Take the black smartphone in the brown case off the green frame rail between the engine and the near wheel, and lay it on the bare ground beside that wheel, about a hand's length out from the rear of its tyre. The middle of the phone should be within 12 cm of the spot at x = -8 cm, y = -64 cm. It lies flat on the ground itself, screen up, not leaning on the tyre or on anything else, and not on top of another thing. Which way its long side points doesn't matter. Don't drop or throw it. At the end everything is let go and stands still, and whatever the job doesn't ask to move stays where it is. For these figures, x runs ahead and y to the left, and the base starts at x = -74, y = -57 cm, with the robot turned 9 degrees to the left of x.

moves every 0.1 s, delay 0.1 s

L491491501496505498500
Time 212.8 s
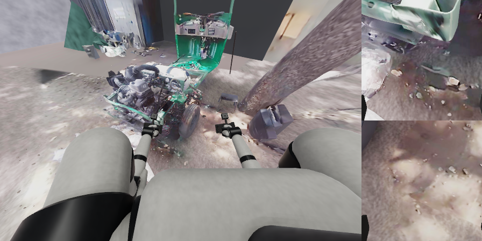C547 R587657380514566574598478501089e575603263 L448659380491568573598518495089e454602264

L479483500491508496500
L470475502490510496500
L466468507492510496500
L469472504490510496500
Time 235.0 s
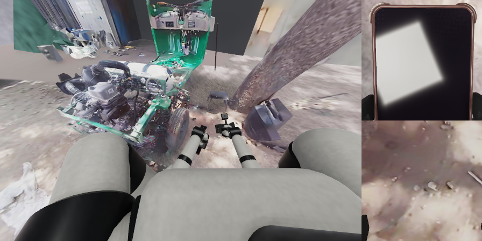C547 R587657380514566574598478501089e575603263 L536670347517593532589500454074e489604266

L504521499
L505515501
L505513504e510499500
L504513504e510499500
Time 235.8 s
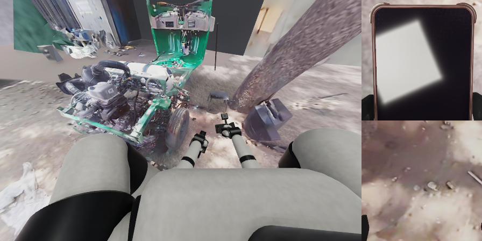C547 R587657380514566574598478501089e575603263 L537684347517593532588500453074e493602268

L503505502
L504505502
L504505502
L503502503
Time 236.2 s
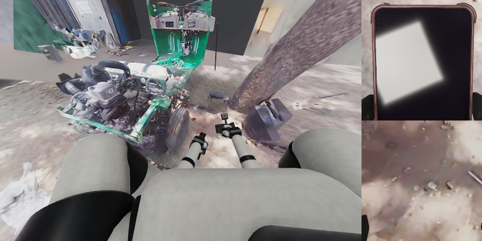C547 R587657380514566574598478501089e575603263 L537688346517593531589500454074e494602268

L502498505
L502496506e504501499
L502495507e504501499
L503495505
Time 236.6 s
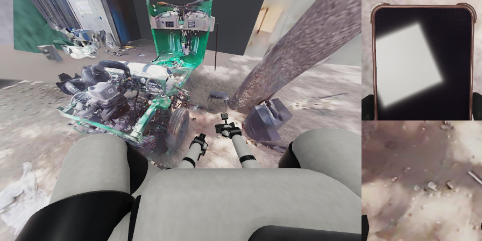C547 R587657380514566574598478501089e575603263 L536688347516593532588501453074e495602269

L502499501
hold
hold
hold
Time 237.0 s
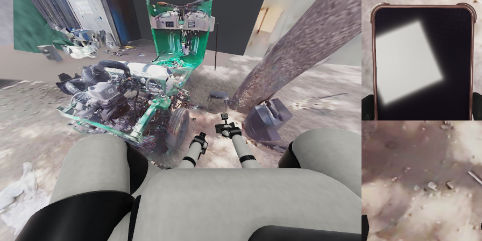C547 R587657380514566574598478501089e575603263 L537688347517593532588500453074e495602269

hold
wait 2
R500507500e500508500 L500507500e501508499
R500515500e500515500 L500514500e501515499
R500520500e500520500 L500520499e500520499
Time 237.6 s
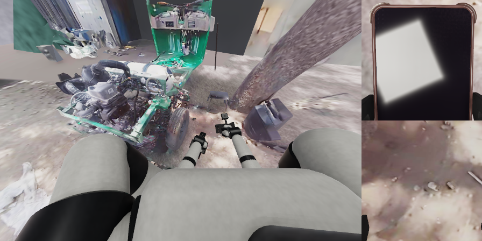C547 R587657380514566574598478501089e575604263 L538686348518593533588500453074e495602269

R500522500e500521500 L499524497e500522499
R500523499e500521500 L499524498e500522499
R500523499e500522500 L499523498e500522499
R500523499e500522500 L499523498e500522500
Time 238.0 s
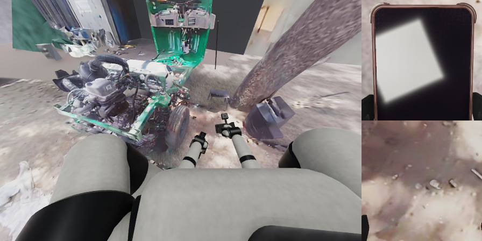C547 R587657380514566574598478501089e575603263 L538687348518593533588499453074e495601269

R500522500e500521500 L500523499e500522500
R500522500e500521500 L499523499e500522500
R500522500e500521500 L499523498e499522500
R500522500e500521500 L499523498e499522500
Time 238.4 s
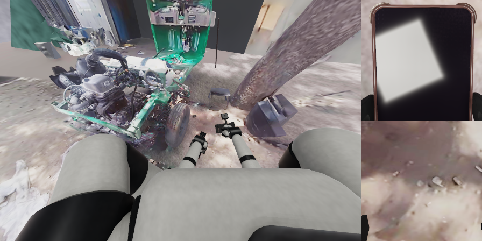C547 R587657380514566574598478501089e575603263 L538687348518593533588499453074e495602269

R500523499e500522500 L498524499e500522500
R500523499e500522500 L498524498e500522499
R500522500e500521500 L499523498e499522499
R500522500e500521500 L499523499e499522500
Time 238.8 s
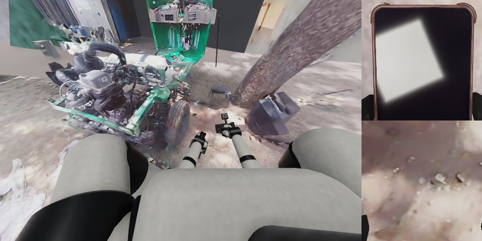C547 R587657380514566574598478501089e575603263 L538687348518593533588499453074e495602269

R500522500e500521500 L499523499e499522500
R500523499e500522500 L498524498e500522499
R500523499e500521500 L498524498e500522499
R500522499e500521500 L499523499e499521500
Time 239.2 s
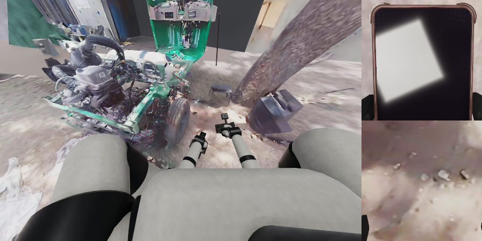C547 R587657380514566574598478501089e575603263 L538687348518593533588499453074e495602269

R500522500e500521500 L499523499e499522500
R500522500e500521500 L499523498e500522499
R500522500e500521500 L499524497e500522499
R500523499e500521500 L499523498e499522500
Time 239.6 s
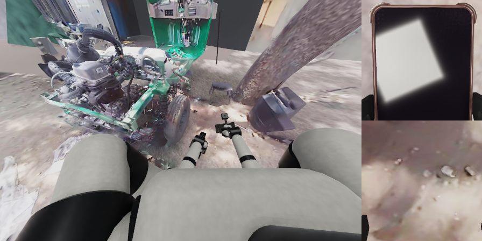C547 R587657380514566574598478501089e575603263 L538687348518593533588499453074e495602269

R500522499e500522500 L499523499e499522500
R500522500e500522500 L498523499e499522500
R500522500e500521500 L498524498e500522499
R500522500e500521500 L498524498e500522499
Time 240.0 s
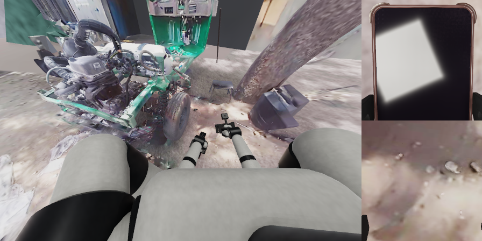C547 R587657381514566574598478501089e575603263 L538687348518593533588499453074e495602269

R500523499e500521500 L499523499e499522500
R500523499e500522500 L499523499e499522500
R500523499e500521500 L499523498e500522499
R500522500e500521500 L499524498e500522499
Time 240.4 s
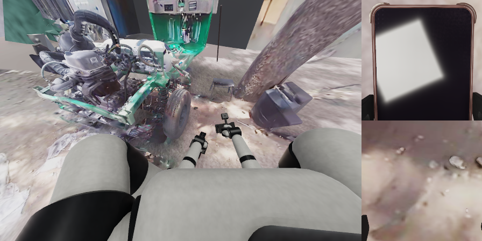C547 R587657381514566574598478501089e575603263 L538687348518593533588499453074e495601269

R500522500e500521500 L499523499e499521500
R500522500e500521500 L499523499e499522500
R500517499e500515500 L499517498e499516499
R500511499e500509500 L499512497e500510499
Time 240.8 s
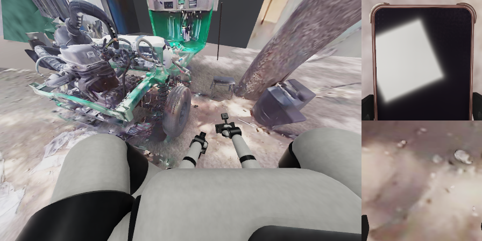C547 R587657381514566574598478501089e575602263 L538687348518593533588499453074e495601269

R500506500e500505500 L499507498e499506499
R500504500e500504500 L499505499e499505500
R500505499e500505500 L499504500e499506499
R500505500e500505500 L498505500e499506499
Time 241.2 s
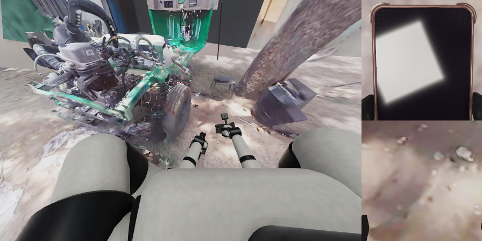C547 R587657380514566574598478501089e575603263 L537687347518593532589499454074e495601269

R500504500e500504500 L498505499e499505499
R500504500e500505500 L499505498e499505499
R500505499e500506500 L500505500e499506499
R500505500e500506500 L499507499e499506500
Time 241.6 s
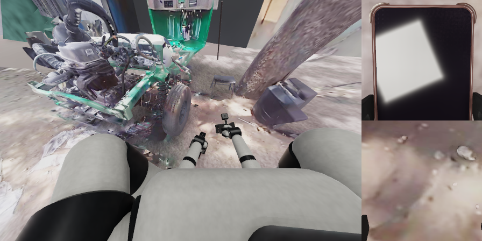C547 R587657380514566574598478501089e575603263 L537687348518593533589499454074e495601269

R500504500e500505500 L499506498e499505499
R500503500e501505500 L500504500e499506499
R500505500e501506500 L500504500e498507499
R499506500e500506500 L498506499e498507499
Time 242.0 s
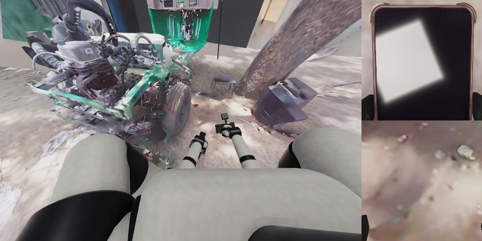C547 R587657380514566574598478501089e575603263 L537687348518593533589499454074e495601269

R499505500e500504500 L497506498e498505499
R500504499e501504500 L497507497e498506498
R500505499e501505499 L498506497e498506498
R499505500e500505500 L497507498e498506499
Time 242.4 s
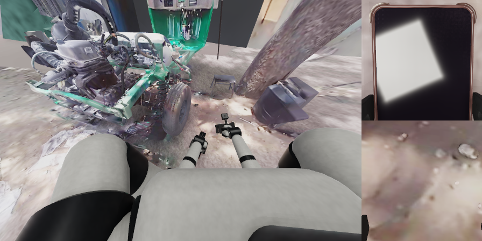C547 R587657380514566574598478501089e575603263 L537687348518593533589499454074e495601269

R499504500e500504500 L498506498e499505499
R500503500e501503500 L498506497e499504499
R500503499e501503499 L499504498e498504499
R500503499e501503499 L500502499e498504499
R499502500e501503500 Le498504499
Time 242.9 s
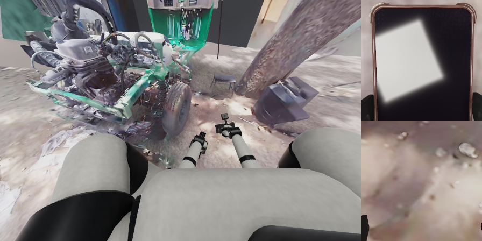C547 R587657380514566574598478501089e575603263 L537687348518593532589499454074e495601269

Re501503500 L499503499e498504498
R499502499 L498503499
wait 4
L500504500
L500506500501500500490
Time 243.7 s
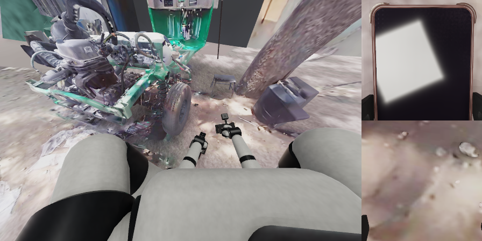C547 R587658380514566574598478501089e575603263 L538688348518593533588499453074e495601269

L500507499
L500504501
L500502501501500500517
L500502500501500500517
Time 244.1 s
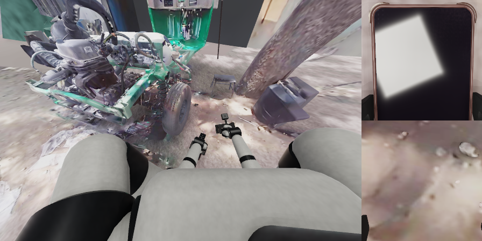C547 R587658380514566574598478501089e575603263 L538690347519593533588499453074e496601269

L499501500500500500515
L498501500
L499502499
L499502498
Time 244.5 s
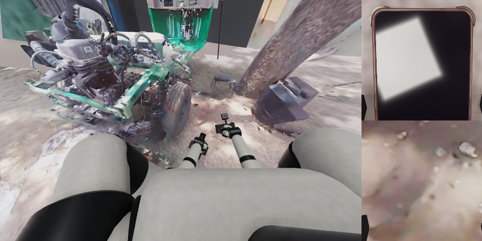C547 R587658380514566574598478501089e575603263 L538689347519592534588499453089e495602269

L498502499
L499492500
L499484500
L500472501
Re500501500 L501484497e496505492
L500485495
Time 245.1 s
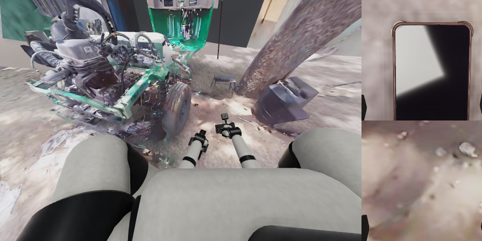C547 R587658380514566574598478501089e575603263 L538679350518592536589501454089e494603267

Re500501500 L500492494e494503496
L501476497
Re500501500 L501480499e494503498
L499471501
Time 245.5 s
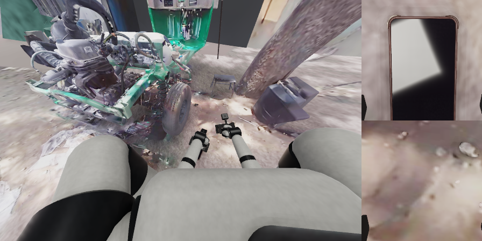C547 R587658380514566574598478501089e575603263 L538673348519592534589498454089e493604265

L499483499
L500492501
L501502499
hold
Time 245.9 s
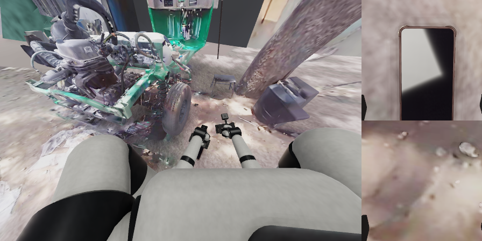C547 R587658380514566574598478501089e575603263 L537668348518592534589500454089e492604265

hold
hold
hold
hold
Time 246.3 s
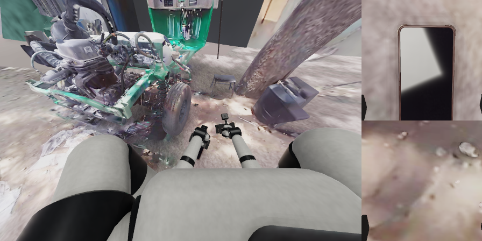C547 R587658380514566574598478501089e575603263 L537668348518592534589499454089e492604265

hold
hold
hold
hold
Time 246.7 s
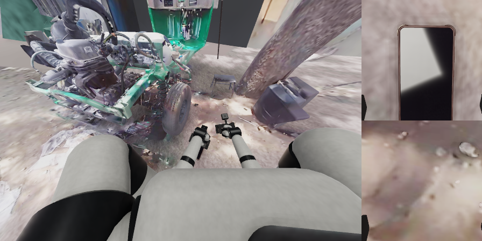C547 R587658380514566574598478501089e575603263 L537668348518592534589499454089e492604265

hold
hold
hold
hold
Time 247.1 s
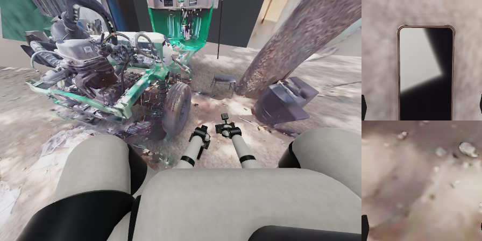C547 R587658380514566574598478501089e575603263 L537668348518592534589499454089e492604265

done
